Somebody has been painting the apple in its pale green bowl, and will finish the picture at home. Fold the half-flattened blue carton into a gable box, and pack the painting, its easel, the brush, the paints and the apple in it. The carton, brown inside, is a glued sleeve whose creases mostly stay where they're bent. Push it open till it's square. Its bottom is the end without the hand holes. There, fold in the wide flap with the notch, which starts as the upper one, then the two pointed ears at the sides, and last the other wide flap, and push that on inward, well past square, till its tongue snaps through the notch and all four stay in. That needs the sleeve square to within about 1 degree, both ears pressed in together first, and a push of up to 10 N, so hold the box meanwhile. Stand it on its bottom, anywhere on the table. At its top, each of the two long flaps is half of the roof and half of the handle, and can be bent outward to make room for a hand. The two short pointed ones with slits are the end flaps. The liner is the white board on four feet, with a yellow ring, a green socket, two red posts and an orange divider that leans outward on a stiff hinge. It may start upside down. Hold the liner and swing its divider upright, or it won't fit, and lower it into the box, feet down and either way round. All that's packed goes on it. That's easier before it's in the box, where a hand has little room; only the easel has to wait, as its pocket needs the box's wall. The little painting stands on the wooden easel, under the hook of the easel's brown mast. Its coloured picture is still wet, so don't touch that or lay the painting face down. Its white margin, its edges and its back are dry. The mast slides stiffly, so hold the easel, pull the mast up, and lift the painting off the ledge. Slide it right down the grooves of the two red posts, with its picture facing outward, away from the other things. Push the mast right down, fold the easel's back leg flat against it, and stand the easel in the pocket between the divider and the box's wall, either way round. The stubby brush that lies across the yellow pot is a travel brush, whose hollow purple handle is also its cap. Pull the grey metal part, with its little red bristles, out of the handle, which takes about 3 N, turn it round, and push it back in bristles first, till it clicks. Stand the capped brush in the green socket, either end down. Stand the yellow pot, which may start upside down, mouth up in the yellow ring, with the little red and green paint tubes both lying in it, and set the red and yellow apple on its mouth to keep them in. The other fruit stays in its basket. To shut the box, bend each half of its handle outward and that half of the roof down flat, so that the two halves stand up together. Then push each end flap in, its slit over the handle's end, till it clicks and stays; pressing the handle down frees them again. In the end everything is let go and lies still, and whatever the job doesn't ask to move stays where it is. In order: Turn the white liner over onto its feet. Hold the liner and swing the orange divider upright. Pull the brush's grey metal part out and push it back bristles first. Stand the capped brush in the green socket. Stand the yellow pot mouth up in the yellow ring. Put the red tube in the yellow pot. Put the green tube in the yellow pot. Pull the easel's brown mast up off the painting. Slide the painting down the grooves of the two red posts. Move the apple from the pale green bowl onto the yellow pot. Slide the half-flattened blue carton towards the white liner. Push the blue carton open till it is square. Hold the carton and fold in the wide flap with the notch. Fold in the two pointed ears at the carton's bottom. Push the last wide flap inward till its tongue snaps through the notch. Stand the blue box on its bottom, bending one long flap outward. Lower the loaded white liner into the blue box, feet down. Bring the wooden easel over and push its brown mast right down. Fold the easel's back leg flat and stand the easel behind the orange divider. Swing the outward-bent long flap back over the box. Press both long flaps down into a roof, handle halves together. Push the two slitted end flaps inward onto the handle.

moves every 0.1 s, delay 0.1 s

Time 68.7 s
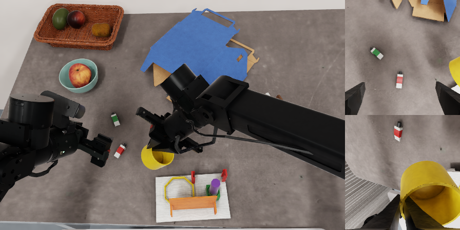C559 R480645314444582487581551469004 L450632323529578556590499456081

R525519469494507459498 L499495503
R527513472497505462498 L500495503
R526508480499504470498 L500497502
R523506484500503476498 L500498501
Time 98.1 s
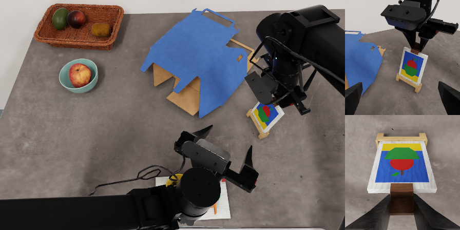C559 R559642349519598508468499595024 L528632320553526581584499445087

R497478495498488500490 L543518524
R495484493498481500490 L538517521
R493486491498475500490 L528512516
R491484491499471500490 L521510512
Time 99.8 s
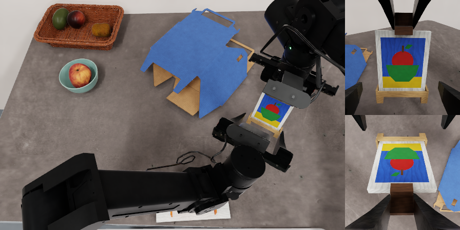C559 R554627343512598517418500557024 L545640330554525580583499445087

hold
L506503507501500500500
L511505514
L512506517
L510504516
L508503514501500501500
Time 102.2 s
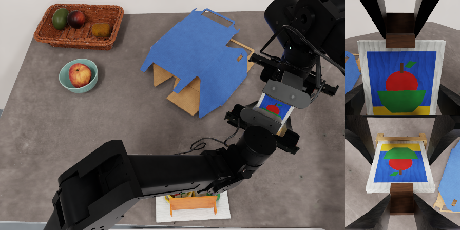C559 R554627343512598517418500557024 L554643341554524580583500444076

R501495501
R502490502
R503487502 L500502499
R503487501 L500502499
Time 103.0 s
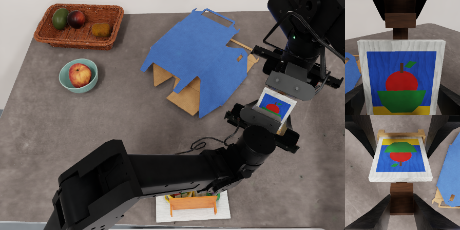C559 R555623344512598516418500557024 L554643341554523581583500444076

R501498499 L499503499
R501498500 L499503500
R501498500 L499502500
L499502500
L499502500
L499502500
L499502500
L499502500
L500502500
L500502500499500501514
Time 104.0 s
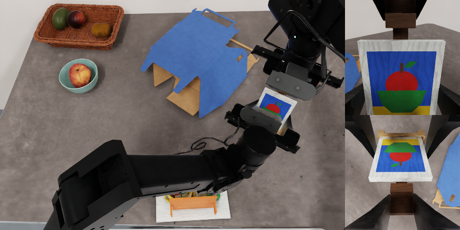C559 R555623344511598516418500557024 L554643341554523581583500444076

L499502500499500501513
L500499500500500500509
R500503500 L504485502503500495500
R500503500 L504484502503500495500
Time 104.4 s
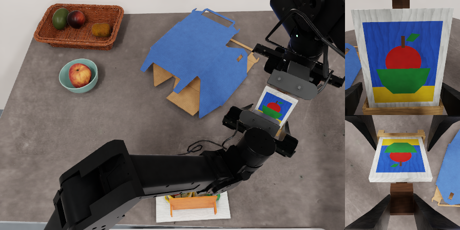C559 R555622344511598518418499557024 L553647340553528580583502444087

R500503500 L503488502502500496500
R500502500 L501493501
L501495500
L501497500
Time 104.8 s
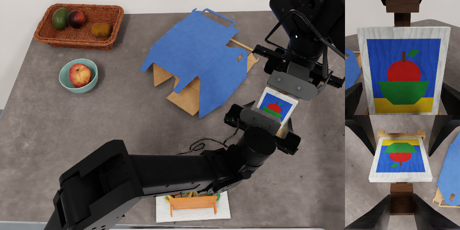C559 R555622344512598517418500557024 L553645341554525580583501444087

hold
hold
hold
L494498492
L489495484
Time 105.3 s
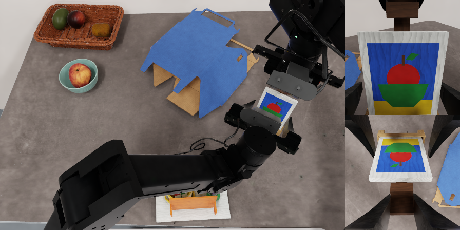C559 R555622344512598517418500557024 L553644340554525580583500444087

L481492475
L476492471499499501500
R502501498500505501490 L456493480497498506500
R505502496500510501490 L439494489495497511500
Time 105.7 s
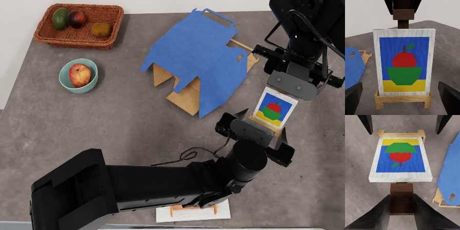C559 R555623344512598516418500557024 L543640330554527580582502443087

R510503493500518503490 L429496495492496514500
R513502491500524504490 L429499496491496514500
R515503488500531505490 L429502494489497513500
R515504485499535506490 L429503493488497513500
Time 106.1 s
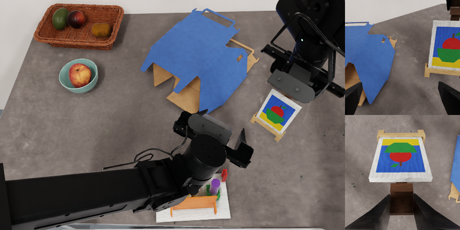C559 R560625341513598512436499577024 L516635329544541580585510448087

R517504482499539506490 L429503493486497511500
R517505481499542506490 L428503492486497510500
R516506480500543505490 L428503491485498508500
R515506480500544505490 L428502490484497507500
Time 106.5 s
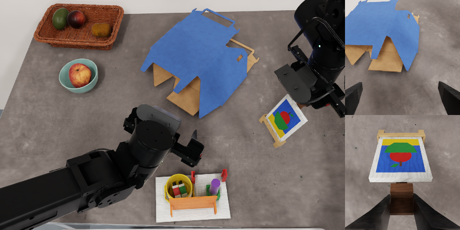C559 R567627335513599504481498598024 L489633328536557574586511450087

R514505480501544505490 L429502490483497506500
R513505480501544504490 L430502489483498505500
R511505480500544504490 L439500489485499502500
R510506480500545504490 L447499489487499500500
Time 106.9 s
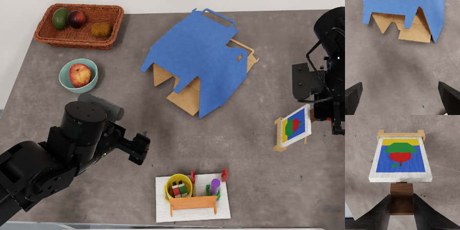C559 R574630328510599498534499594024 L461631326528571565589505456087

R510506479499545503490 L462500490490500500500
R509505480499544502490 L472500492493501499500
R508505479499544501490 L487500494495502499500
R507505478499544501490 L497500496
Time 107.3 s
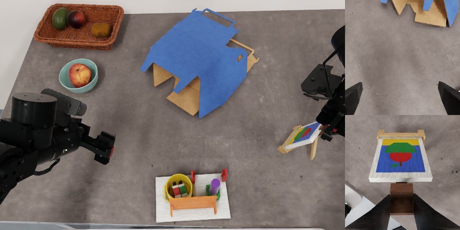C559 R579633320506599491578501563024 L449631324527577558590501457087

R507505478498544501490 L502500497
R506506479497544500490 L501500497
R504505481496540499490 L501500497
R503504483496536499490 L501500498
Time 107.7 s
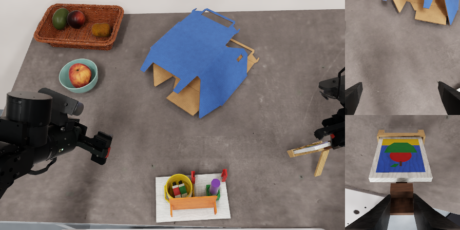C559 R582636311501599484599502515024 L449631324528577557590500456087

R502502487497527499490
R502501490497521499490
R501504494499512500490
R500507497500506500490
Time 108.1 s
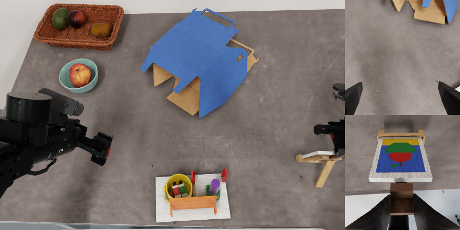C559 R583637307497598480599501489024 L450631323529577557590500456087

R500509500
R500509502
R500509502
R500509502
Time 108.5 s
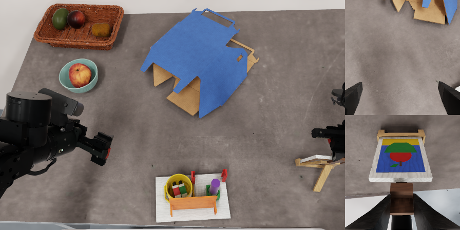C559 R583641306496598480599501487024 L450631323529577557590500456087

R500505502
hold
hold
hold
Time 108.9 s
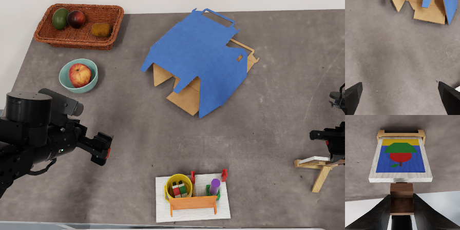C559 R583643306496598480599501487024 L450631323529577557590500456087

R500499501501500500528
R500499501501500500528
R500499500500500500519
hold
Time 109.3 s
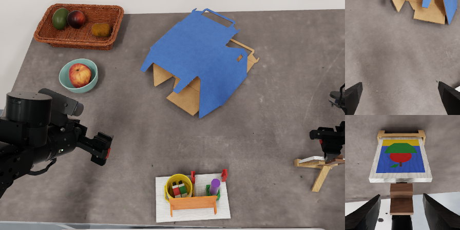C559 R583643307496598481599501487050 L450631323529577557590500456087

hold
hold
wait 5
R500501501508500499513
R500501502516500497513
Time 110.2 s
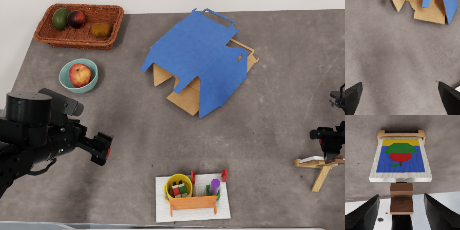C559 R583643306497598483599501487055 L450631323529577557590500456087

R500500505522500496520
R501501508523500496514
R502502508523500496521
R502501509523500496515
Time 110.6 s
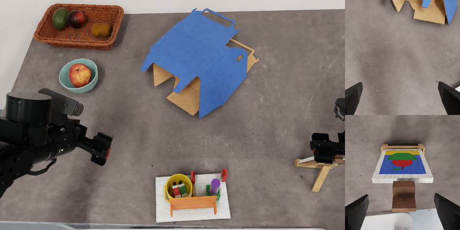C559 R583643306500599510599501488080 L450631323529577557590500456087

R502508510515500497508
R502513511507500498500
R502515510
R502508507
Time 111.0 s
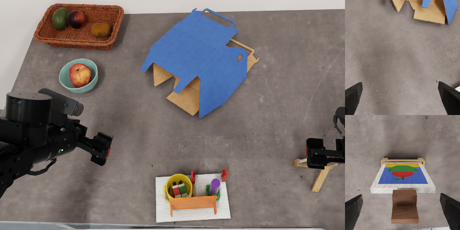C559 R583647308502598521599501488087 L450631323529577557590500456087

R502506506
R502507505
R502508505
R502507506
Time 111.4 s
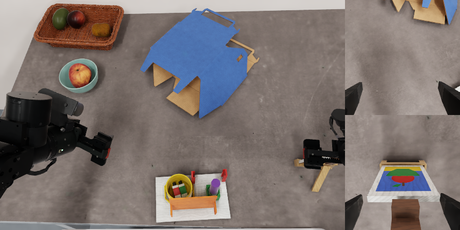C559 R583650309502598521599501488087 L450631323529577557590500456087

R502507506
R502507505
R502505505
R502502504502501499479
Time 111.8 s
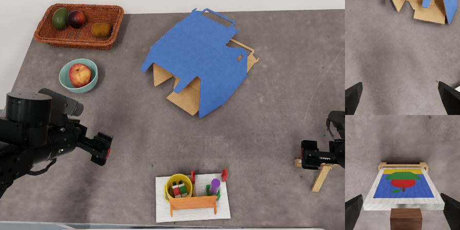C559 R583653310502598521599501488087 L450631323529577557590500456087

R502501504502501499479
R502500503502500499488
R502500503501500500492
R501500503501500500492
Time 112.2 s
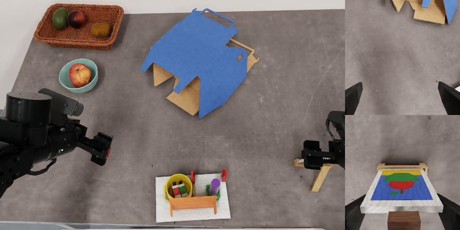C559 R583653310502598522599501488076 L450631323529577557590500456087

R501500503502500499491
R501500503
R501500502
hold
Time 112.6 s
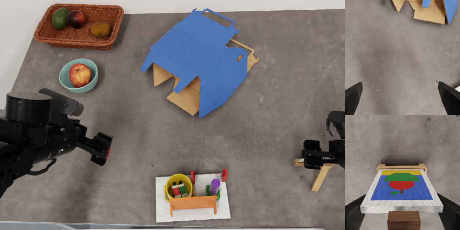C559 R583653311502597523599500488076 L450631323529577557590500456087

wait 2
R500496499
R500492498
R500493498
R500496498
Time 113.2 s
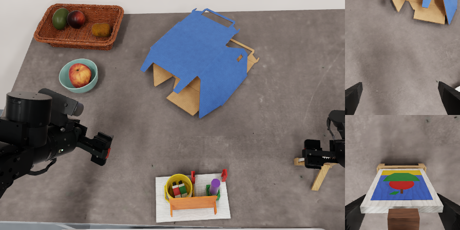C559 R584652311503597524599500488076 L450631323529577557590500456087

R500497503496500501490
R501495508494500501490
R501495511493500501490
R500495509493500502490
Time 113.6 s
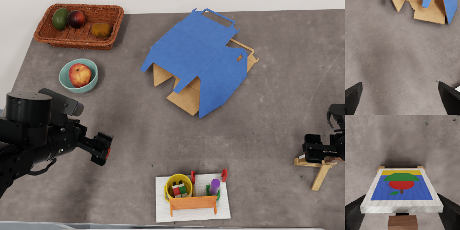C559 R584651314503598518599500487076 L450631323529577557590499456087

R500483512493500502490
R500470515492500502490
R480462516494498502490
R460463512494497503490
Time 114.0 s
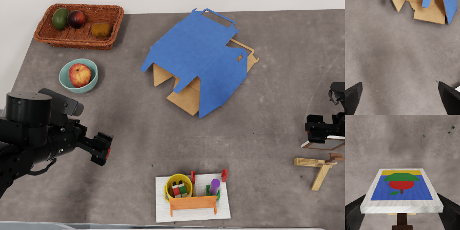C559 R583641322502599512599499488076 L450631323529577557590499456087

R443470505495496504490
R438477499496498503490
R434483492497498503490
R435486488498498503490
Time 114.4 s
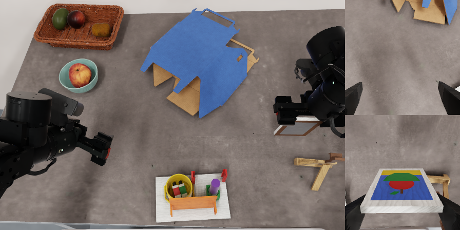C559 R559631324497600509600503497076 L450631323529577557590499456087

R437491482498499502490
R438494478498499502490
R440498471498499502490
R443500467498499502490
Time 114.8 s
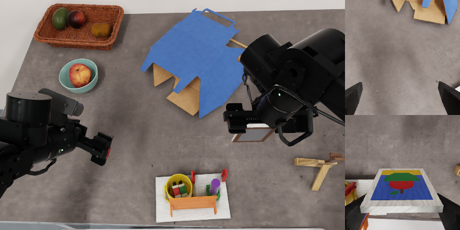C559 R533629317493599508600506503076 L450631323529577557590499456087

R451504467498499501490
R459508470499500501490
R477514481
R490519490
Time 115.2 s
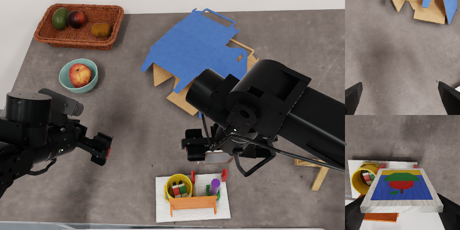C559 R517632306491599507599509507076 L450631323529577557590499456087

R498514498
R500507499
R501504500
R502504499
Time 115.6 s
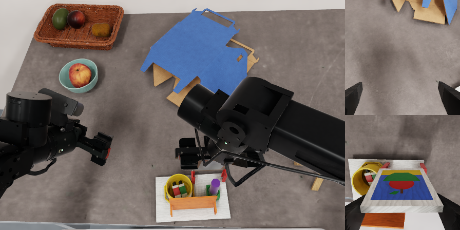C559 R516637305491599507600509505076 L450631323529577557590499456087

R502502499
R503500499
R503499499
R503499499
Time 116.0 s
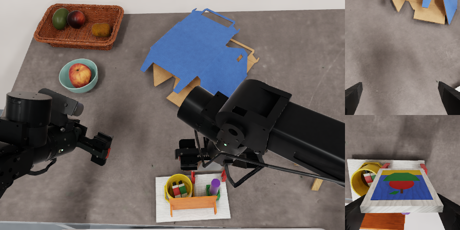C559 R516638305491599507600509505076 L450631323529577557590499456087

R503499499
R503499499
R502499499
hold
hold
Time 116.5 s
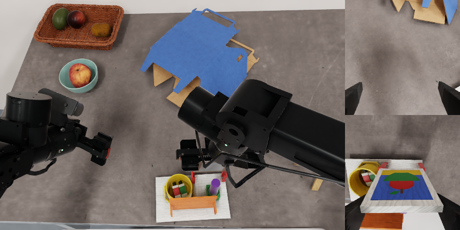C559 R516637305492599507600508505076 L450631323529577557590499456087

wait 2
R499501499499500500490
R499502499498500501490
R499503498
R499504498
R499504498
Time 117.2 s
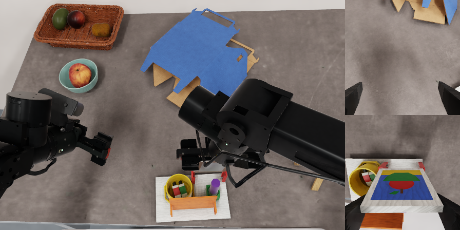C559 R517638305492600506600508504076 L450631323529577557590499456087

R499503497
R499502496
R498501496499501501490
R500503498499502501490
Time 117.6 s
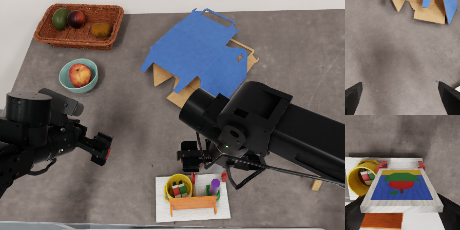C559 R517638304492599506600508504076 L450631323529577557590499456087

R502504500499503500490
R501504501
R501505501
R501505500499498500490
